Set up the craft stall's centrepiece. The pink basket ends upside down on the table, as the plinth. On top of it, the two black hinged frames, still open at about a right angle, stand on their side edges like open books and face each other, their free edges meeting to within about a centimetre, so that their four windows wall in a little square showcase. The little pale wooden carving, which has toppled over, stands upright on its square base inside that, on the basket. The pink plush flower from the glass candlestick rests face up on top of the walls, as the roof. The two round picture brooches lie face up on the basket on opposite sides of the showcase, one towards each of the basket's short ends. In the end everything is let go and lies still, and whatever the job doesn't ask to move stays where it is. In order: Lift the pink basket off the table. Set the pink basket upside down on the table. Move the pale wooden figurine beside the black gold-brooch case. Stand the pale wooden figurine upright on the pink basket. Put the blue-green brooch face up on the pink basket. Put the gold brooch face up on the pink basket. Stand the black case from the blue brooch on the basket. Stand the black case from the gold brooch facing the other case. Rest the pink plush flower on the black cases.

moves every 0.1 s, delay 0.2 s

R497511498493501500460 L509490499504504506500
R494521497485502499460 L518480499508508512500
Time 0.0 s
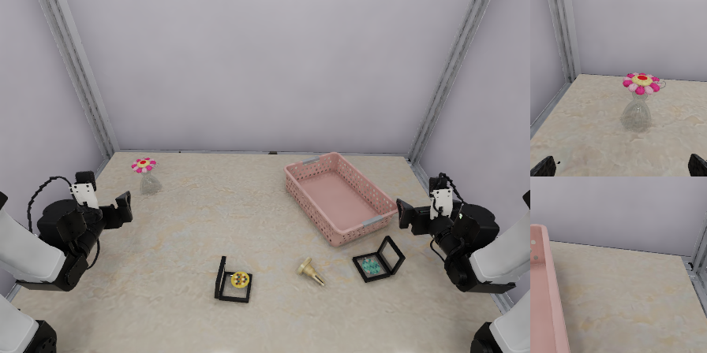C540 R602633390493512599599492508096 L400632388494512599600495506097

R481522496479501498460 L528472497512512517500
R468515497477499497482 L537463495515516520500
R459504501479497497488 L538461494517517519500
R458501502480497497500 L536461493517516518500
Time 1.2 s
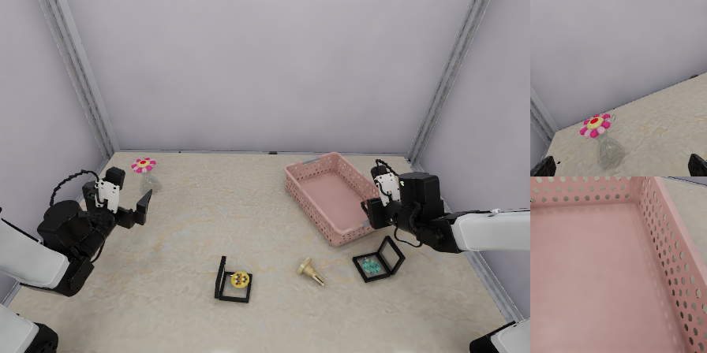C540 R570636389480553583596493528040 L420620385523495597593531479097

R457498502488495499500 L529472490515515514500
R456497503489495499500 L528470489516515514500
R456497504489495499500 L527469489517515514500
R454498504489495499500 L527470490518515514500
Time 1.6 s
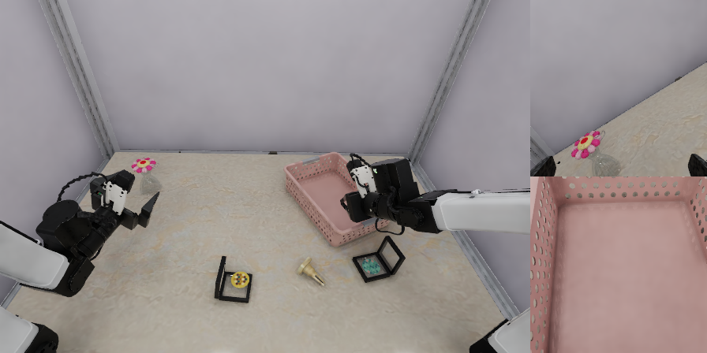C540 R556635390474562574593496536040 L426617383536492593585544471097

R457500504490495499500 L526472491517514513500
R468501502492497500500 L527472491519516515500
R479501501495498501500 L528470491521517516500
R489500500497500501500 L529470490523519518500
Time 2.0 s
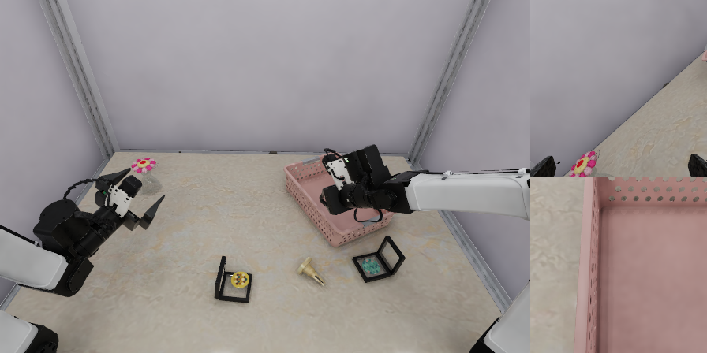C540 R542635392471569567591498542040 L431615381548489587575556466097

R491496501 L527473490523520518500
R491493502 L525479490523520519500
R491492502 L522484490522520520500
R491491502 L520490491521520520500
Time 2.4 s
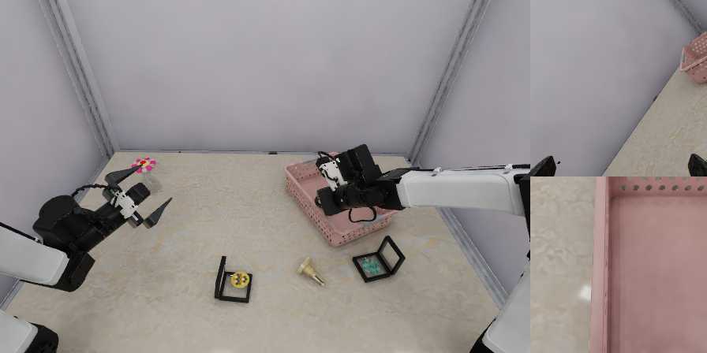C540 R541637392471572563591499542040 L439611378564486576560571463097

R491492502 L518493492521520520500
R492492503 L517500493520520520500
R496496502 L515506494518520521500
L513511495517520521500
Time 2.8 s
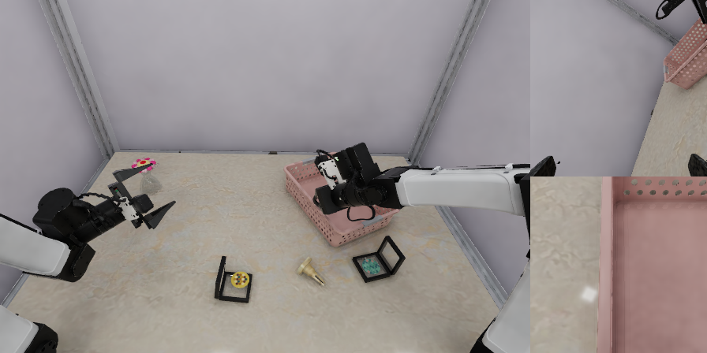C540 R539636392470571564590500543040 L443610376578487561540586467097

R501502499 L511513496517520521500
L509516499517520521500
L507519500516519520500
L505514500512515515500
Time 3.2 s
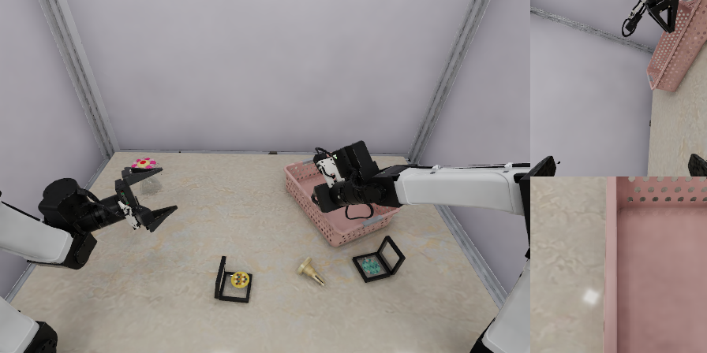C540 R538635392470571564591500543040 L446613375589495546518595476097

L504514499510513513500
L503513499508512511500
L503511501508511511500
L502511502507510510500
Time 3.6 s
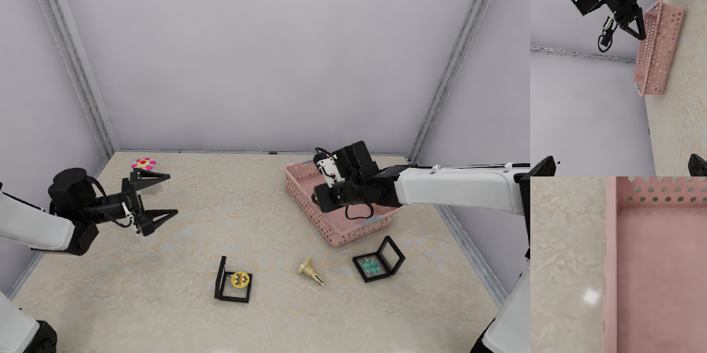C540 R538635392470571564591500542040 L448617375594503534501599486097

L501508500504508507500
L501504501503506505500
L500498504503505503500
L500494506504504502500
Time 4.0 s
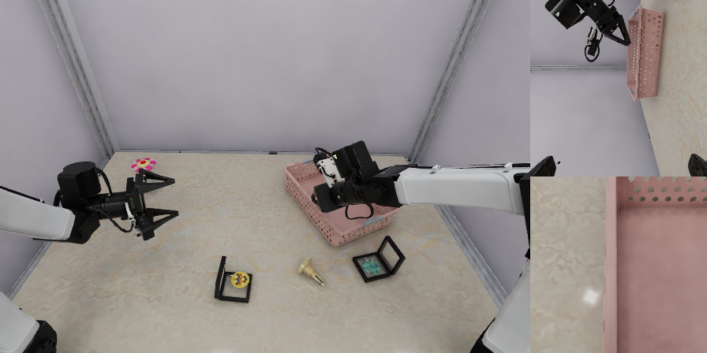C540 R538635392470571564591500542040 L449620375596510528492599493097

L500492505503503501500
L500494503502503500500
L500495502
L500494502
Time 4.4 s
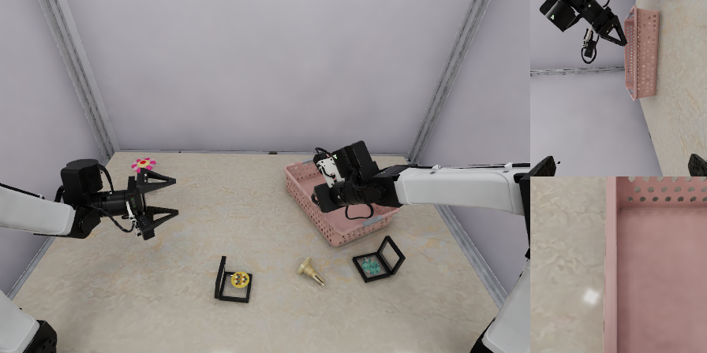C540 R538635392470571564591500542040 L449621376596512527489599496097

L500494502
L500493502
L500494501
L500497500
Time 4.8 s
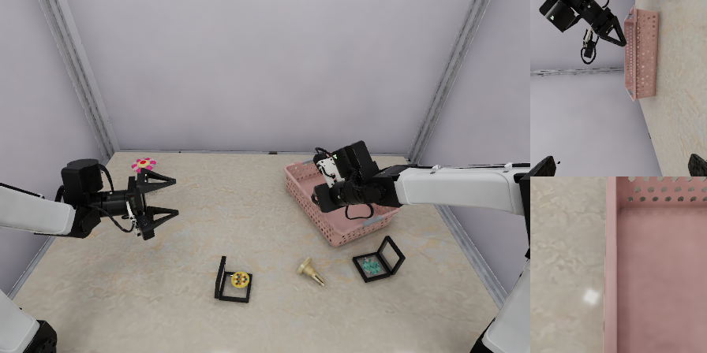C540 R538635392470571564591500542040 L449620376596512526489599496097

hold
hold
hold
hold
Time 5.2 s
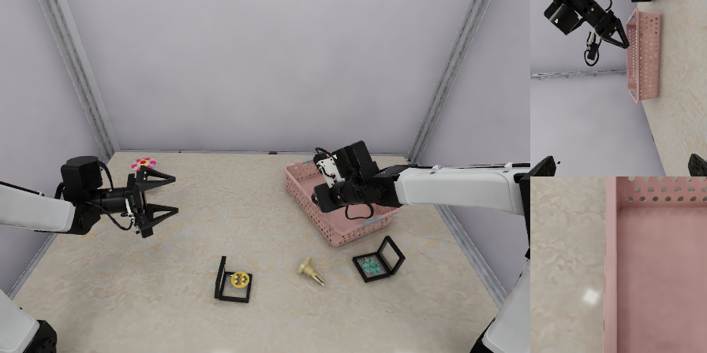C540 R538635392470571564591500542040 L449619376596511524490599497097

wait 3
R495506512501500501500
R491512521502500501500
R491512522503500502500
R489509525503500502500
R488497527505500504500
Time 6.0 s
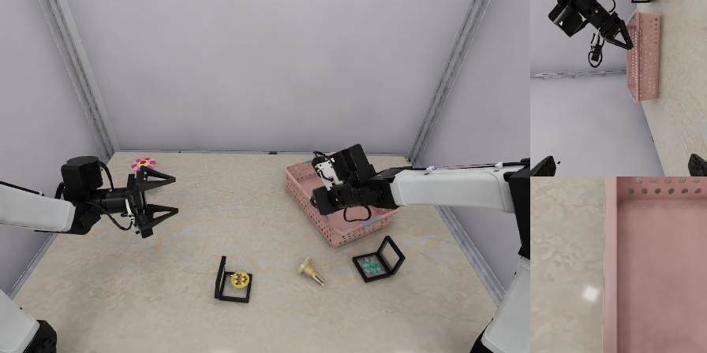C540 R538640393471573562591500543040 L449619376596511524490599497097

R487492528506500504500
R488493526506500504500
R490494522505499504500
R492493521505499503500
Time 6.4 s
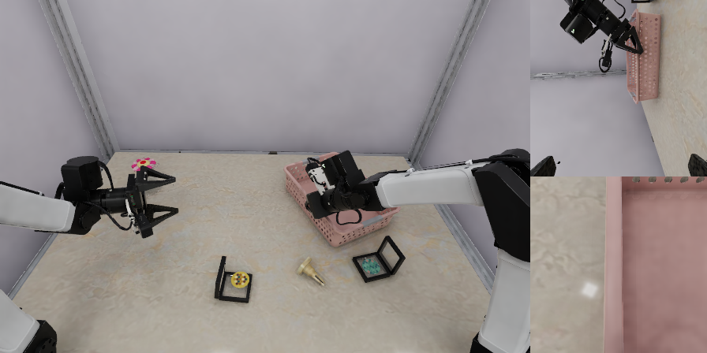C540 R535646396472574562591500543040 L449619376596511524490599497097

R492491521505499503500
R493489520505500503500
R493490520504500504500
R494491519504500503500
